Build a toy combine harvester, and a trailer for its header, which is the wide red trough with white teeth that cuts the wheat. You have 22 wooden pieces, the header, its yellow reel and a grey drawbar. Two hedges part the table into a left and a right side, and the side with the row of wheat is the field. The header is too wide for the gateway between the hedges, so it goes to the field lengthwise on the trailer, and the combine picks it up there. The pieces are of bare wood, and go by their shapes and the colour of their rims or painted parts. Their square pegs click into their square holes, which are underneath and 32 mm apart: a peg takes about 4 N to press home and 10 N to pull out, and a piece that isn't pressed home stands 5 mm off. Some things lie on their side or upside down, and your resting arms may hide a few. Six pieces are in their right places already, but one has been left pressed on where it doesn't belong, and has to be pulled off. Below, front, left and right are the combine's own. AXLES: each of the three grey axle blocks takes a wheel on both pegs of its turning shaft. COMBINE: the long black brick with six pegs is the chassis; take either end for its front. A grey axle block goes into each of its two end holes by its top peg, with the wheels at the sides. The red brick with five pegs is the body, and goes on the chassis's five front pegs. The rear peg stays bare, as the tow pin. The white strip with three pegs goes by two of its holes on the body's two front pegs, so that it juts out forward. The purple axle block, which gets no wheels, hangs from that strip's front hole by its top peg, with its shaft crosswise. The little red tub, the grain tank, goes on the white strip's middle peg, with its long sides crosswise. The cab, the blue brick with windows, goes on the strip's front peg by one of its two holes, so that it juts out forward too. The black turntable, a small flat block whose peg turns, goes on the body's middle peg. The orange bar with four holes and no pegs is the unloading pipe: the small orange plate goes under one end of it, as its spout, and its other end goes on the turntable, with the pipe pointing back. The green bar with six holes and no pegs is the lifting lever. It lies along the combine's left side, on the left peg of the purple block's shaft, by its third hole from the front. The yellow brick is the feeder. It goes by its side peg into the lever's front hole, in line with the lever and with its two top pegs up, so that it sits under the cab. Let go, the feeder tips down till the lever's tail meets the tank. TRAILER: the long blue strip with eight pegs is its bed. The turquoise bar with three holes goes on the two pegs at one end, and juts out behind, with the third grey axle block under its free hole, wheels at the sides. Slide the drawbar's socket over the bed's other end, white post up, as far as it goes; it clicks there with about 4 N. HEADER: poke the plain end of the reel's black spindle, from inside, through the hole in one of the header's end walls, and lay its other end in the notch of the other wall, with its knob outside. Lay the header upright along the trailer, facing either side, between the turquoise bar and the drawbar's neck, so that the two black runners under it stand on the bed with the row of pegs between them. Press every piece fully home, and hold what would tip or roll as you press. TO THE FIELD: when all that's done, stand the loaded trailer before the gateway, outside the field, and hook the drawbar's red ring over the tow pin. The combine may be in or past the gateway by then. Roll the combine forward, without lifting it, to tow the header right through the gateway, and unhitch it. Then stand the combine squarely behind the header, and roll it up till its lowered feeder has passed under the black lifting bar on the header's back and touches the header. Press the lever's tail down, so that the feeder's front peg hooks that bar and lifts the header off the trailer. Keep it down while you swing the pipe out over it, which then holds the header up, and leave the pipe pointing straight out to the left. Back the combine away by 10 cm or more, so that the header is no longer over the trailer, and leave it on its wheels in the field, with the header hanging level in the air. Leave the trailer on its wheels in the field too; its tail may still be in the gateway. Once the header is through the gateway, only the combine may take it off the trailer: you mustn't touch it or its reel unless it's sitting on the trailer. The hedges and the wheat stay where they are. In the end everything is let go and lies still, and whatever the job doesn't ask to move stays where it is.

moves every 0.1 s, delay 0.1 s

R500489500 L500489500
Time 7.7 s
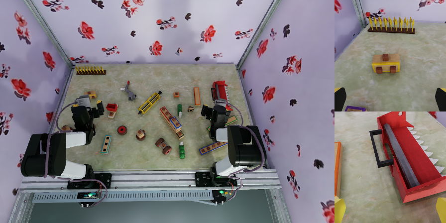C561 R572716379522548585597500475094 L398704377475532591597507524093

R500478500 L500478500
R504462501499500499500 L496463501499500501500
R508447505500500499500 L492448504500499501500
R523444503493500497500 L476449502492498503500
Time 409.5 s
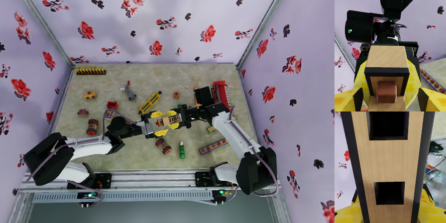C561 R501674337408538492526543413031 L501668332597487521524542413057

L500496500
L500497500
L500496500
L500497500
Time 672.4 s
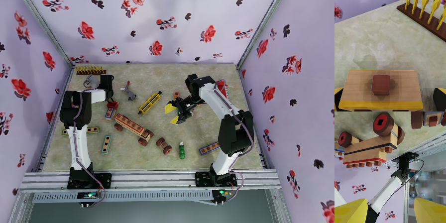C561 R503682345425557468543507410048 L389725416430551551558498581089

L492501500
L492502500
L492501500
L492502500
L492502500
L492502500
L492502500
L492502500
L494501500
L497501500
hold
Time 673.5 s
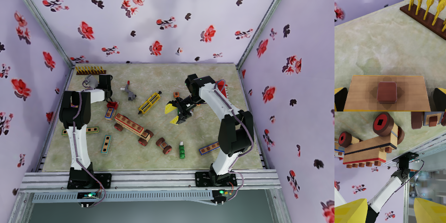C561 R503682345425557468543507410048 L387725416430551550558500582089

hold
L501501501500501499460
L501501501500501499460
L501501500500501499460
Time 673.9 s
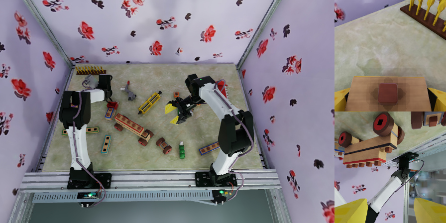C561 R503682345425557468543507410048 L387725416430551550558500582067

L501500501500501499460
L501500501500501499460
L501501500500501499460
hold
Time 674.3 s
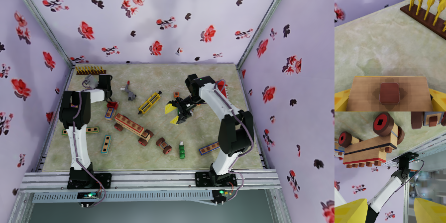C561 R503682345425557468543507410048 L387725416430551550558500582063

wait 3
L501493500
L501485500
L501473500497502500490
L500460499494503500490
L499457498487507500490
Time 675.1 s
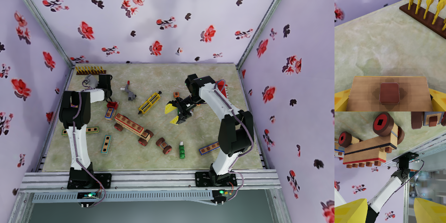C561 R503682345425557468543507410048 L387724416430553549559503581063

L499456496483509500490
L498463492479511499490
L499474487476512499490
L501484482473514498490
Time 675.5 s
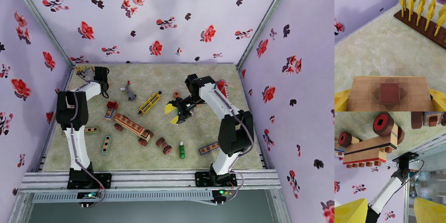C561 R503682345425557468543507410048 L386717417435561545566515574063

L502487480473514498490
L502487479473515497490
L502488478474515497490
L503491476474515496490
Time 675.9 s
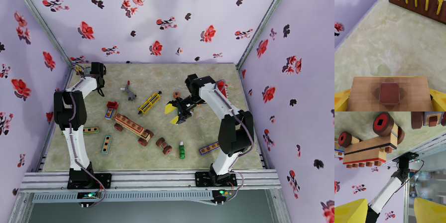C561 R503682345425557468543507410048 L386716414442572537575530559063

L503494473473515495490
L505496471473515494490
L505499469472515493490
L506503465471515492490
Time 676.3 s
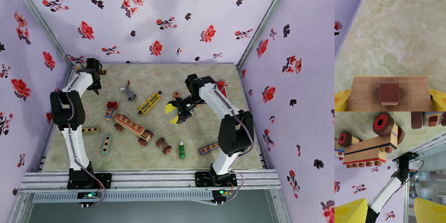C561 R503682345425557468543507410048 L386714410449581530583537543063

L507505463470515491490
L508509460470515490490
L509510457469515489490
L510509455469515488490
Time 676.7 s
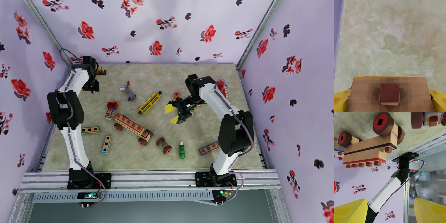C561 R503682345425557468543507410048 L386713404458589518590538523063

L510506455470515487490
L512504453471514486490
L513503451471514485490
L514502450470514484490
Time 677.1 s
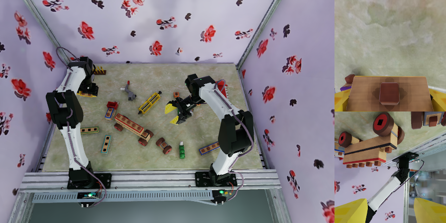C561 R503682345425557468543507410048 L387714396469595503595531503063

L515502449470513483490
L516504448470512482490
L517504447471511482490
L515502455476508485490
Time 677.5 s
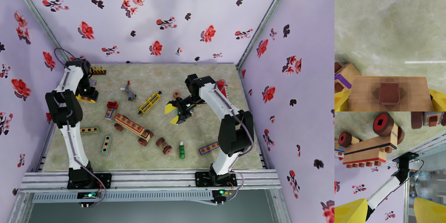C561 R503682345425557468543507410048 L389716385482597484597515484063

L514503460479506488490
L512504464482504490490
L511506466482503491490
L510507466483501492490
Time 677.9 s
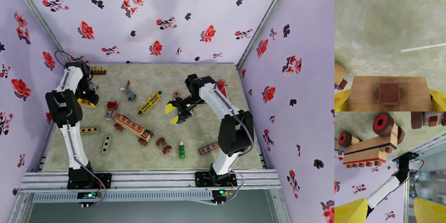C561 R503682345425557468543507410048 L390717382487596477597507478063

L509507470485500494490
L508505476488500495490
L507503481491500496490
L506504484492500497490
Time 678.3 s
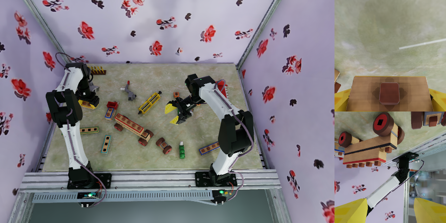C561 R503682345425557468543507410048 L391719380489596474597504476063

L506505487494500497490
L506505487493500497490
L506504485493500497490
L506504483492499497490
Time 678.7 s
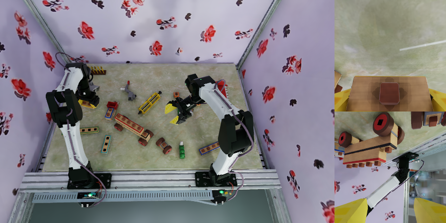C561 R503682345425557468543507410048 L391719381489596475597505476063

L506503483492499497490
L507503482491499497490
L507503482491499497490
L506503482491499497490
L506502482491499497490
L506502482492499497490
L506502482492499497490
L507502482492499497490
L507501481491499497490
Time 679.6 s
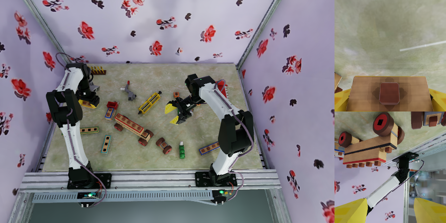C561 R503682345425557468543507410048 L391719382489596476597505476063

L506501481491499497490
L507501481491499497490
L507505481490499497490
L507508481489499497490
L507508481489499498490
L507508481489499498490
L507507482490499498490
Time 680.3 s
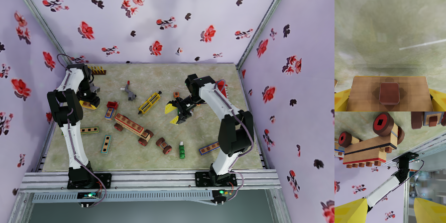C561 R503682345425557468543507410048 L391722381489596474597504476063

L507505482490499498490
L507505483491499498490
L507506483491499498490
L507504484492499499490
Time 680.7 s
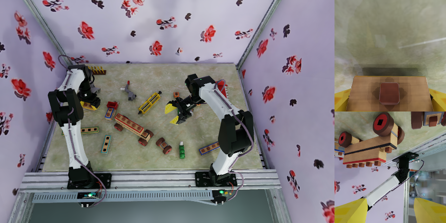C561 R503682345425557468543507410048 L391723381490595472597504476063

L507503483492499499490
L507502483492499498490
L507502482491499498490
L507502482491499498490
L507502482491499498490
L507502482491499498490
L507502482491499498490
L507502482491499498490
L506502482491499499490
L505502483492499499490
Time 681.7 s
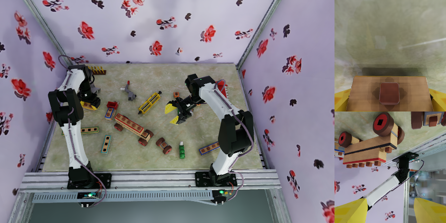C561 R503682345425557468543507410048 L391724381490595472597504476063

L505502484492499499490
L504502485493499499490
L504502485493499499490
L504502484493499499490
L504502484493499499490
L504502484493499499490
L504502485493499499490
L504502485493499499490
L504502485493499499490
L504502484493499499490
L503501488494499499490
L502501492496499499490
L501501496498500500490
L500500500500500500490
L500500500500500500517
L500500500500500500517
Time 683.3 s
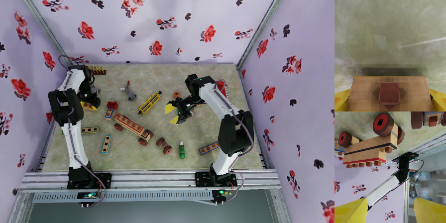C561 R503682345425557468543507410048 L391724381490595472597503476064

L501500500500500500515
hold
hold
hold
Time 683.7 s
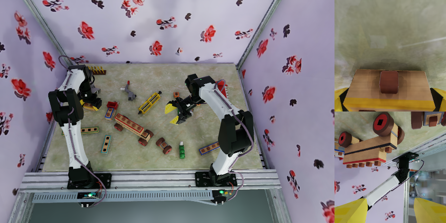C561 R503682345425557468543507410048 L391724380490595471597503476079

L500492497
L499485493
L498476488
L498465486
L496456488505500500500
L495450491509498499500
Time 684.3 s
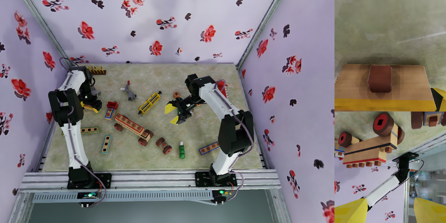C561 R503682345425557468543507410048 L391724377490594467597502476079

L493458498516495496500
L493470503520493492500
L493480511525492490505
L493485521530492490505
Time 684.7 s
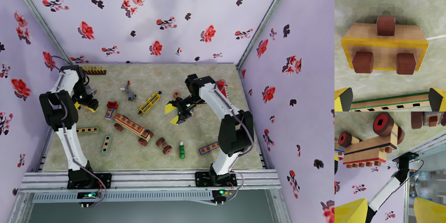C561 R503682345425557468543507410048 L390716372496596473598499482080

L494485527534494491500
L494483530537495491500
L493480533539495492500
L491478535540496493500
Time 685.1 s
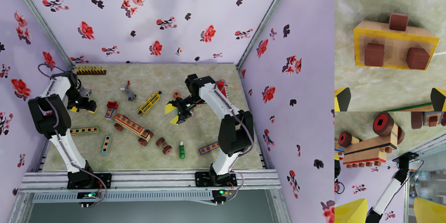C561 R503682345425557468543507410048 L389718372509600496599491492084

L490476536541497494500
L490474536541498495500
L489471535542499497500
L489468534543500498500
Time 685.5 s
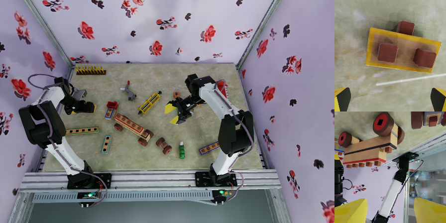C561 R503682345425557468543507410048 L388720372516597517599485496084

L489464533544502500500
L488462532544502501500
L489459530545504503500
L489458528545504504500
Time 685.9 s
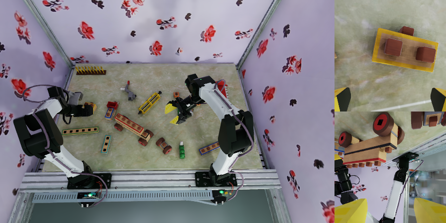C561 R503682345425557468543507410048 L387721372519589542598481495084

L491456524546505506500
L491453522547506508500
L493452519547507510500
L494450517547508512500
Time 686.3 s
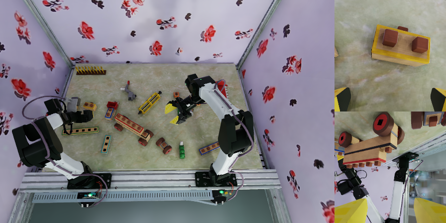C561 R503682345425557468543507410048 L387721369521574564598480491084

L498453515546508514500
L500456514544509515500
L497455517538507514500
L494458521532506513500
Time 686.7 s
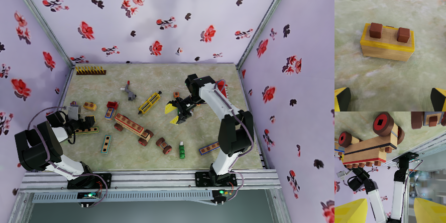C561 R503682345425557468543507410048 L390722366522556580598486483084

L493466522526505512500
L495475517522504510500
L496479514519503508500
L497476513517503508500
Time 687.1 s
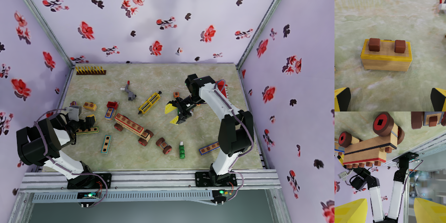C561 R503682345425557468543507410048 L390722368522546586598493479084

L496474513515502507500
L497475511512502505500
L499481508509502503500
L499482507508502503500
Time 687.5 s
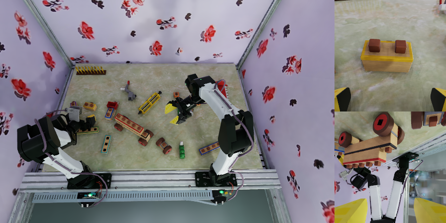C561 R503682345425557468543507410048 L389722369521544587598496479084

L499482507508502503500
L499482507508502503500
L499482507508502503500
L499482507508502503500
L499483507508502503500
L498484507508501503500
L498486506507501503500
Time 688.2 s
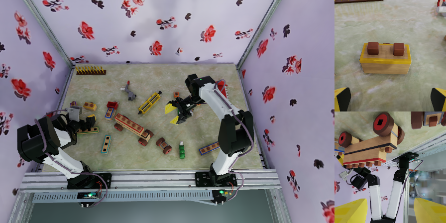C561 R503682345425557468543507410048 L390720370522542588597497477084

L498488505505500502500
L498490504504500502500
L498491503504500502500
L498491503504500502500
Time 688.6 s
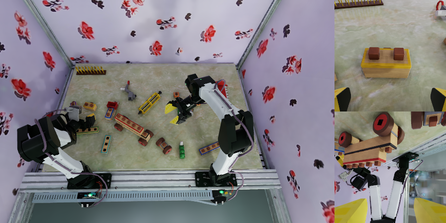C561 R503682345425557468543507410048 L390719370522540589597497477084

L498491503504500502500
L498491503504500502500
L498492503503500502500
L498492503503500502500
L498492503503500502500
L498492503503500502500
L498492503503500502500
L498492503503500502500
L498492503503500502500
L498492503503500502500
L498493503503500501500
L499496502
L499498501
hold
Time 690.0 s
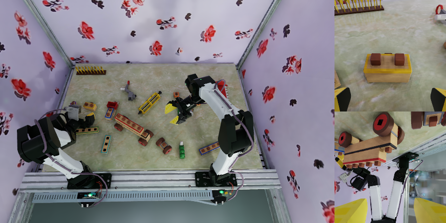C561 R503682345425557468543507410048 L389718371522538590597500477084

hold
hold
L500505507
L501509514
L502513520499500500500
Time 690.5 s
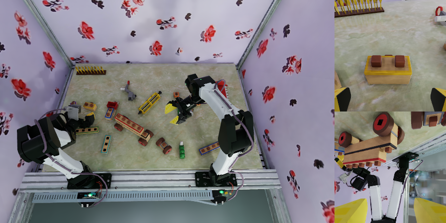C561 R503682345425557468543507410048 L389717371522537590597500476084

L501515522
L499512521
L496510515498498501500
L496510513498497501500
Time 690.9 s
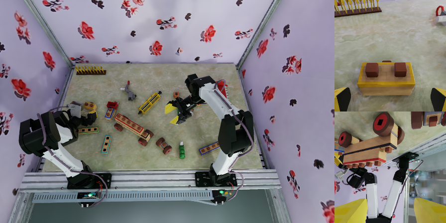C561 R503682345425557468543507410048 L391720376524537590597499474084

L497511512498497501500
L499513512497498500500
L499513512497498500500
L498511512498497500500
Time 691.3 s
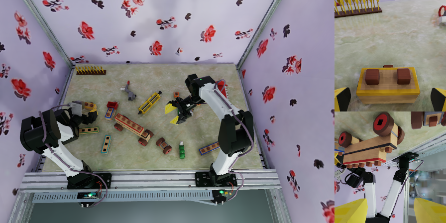C561 R503682345425557468543507410048 L391721379524537590597500474084

L499511512498497501500
L499511509498497501500
L497510507498498501500
L496509505498498500500
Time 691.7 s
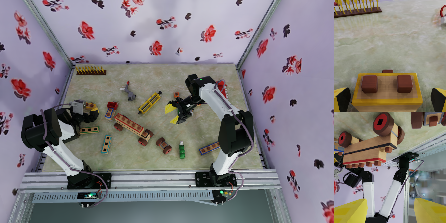C561 R503682345425557468543507410048 L392721381524537590597500474084

L496509505498498500500
L496509504498498500500
L496509504498498500500
L496509504498498500500
L497509504498498500500
L497510504497498500500
L496509504497498500500
L497510504497498500500
L497510503497498500500
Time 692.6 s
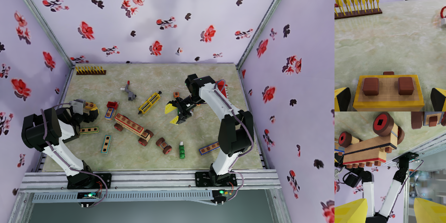C561 R503682345425557468543507410048 L391721381524536590597500475084

L497511503497498500500
L496515504496497500500
L495518505495496500500
L494520505494495500500
L495517505495496500500
L496514504496497500500
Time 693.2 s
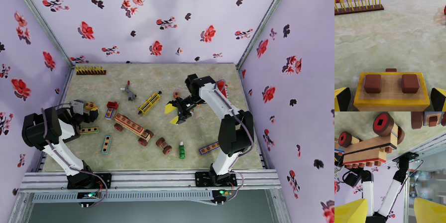C561 R503682345425557468543507410048 L391723382522538590597500476084

L497513504497497500500
L499507502498499500500
L500501501500500500500
hold
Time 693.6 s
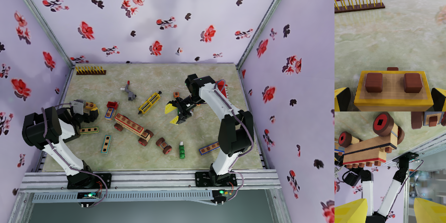C561 R503682345425557468543507410048 L390723382522538590597499477084

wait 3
L501501501500500501460
L500501501500500501460
L500501501500500501460
L500501501500500501460
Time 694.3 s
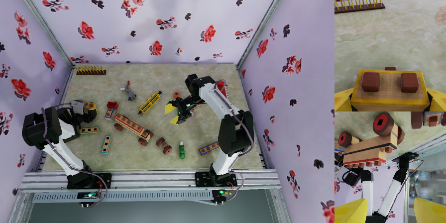C561 R503682345425557468543507410048 L390723382522538590597499477063

L500501501500500501460
L500501501500500501460
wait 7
L499494500
L499486500
L500475501497499499490
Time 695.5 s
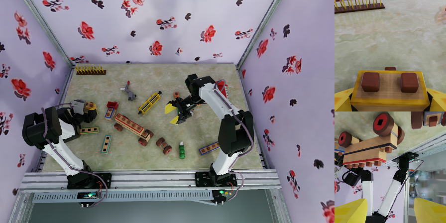C561 R503682345425557468543507410048 L391723382522539590597499476063

L500465503495499498490
L501469505489498496490
L502483504481496493490
L505503498472494490490
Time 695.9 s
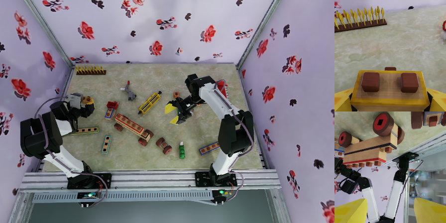C561 R503682345425557468543507410048 L390710386521539589597500477063

L508514492467493488490
L509517486466492488490
L510515482466492489490
L510511477466492491490
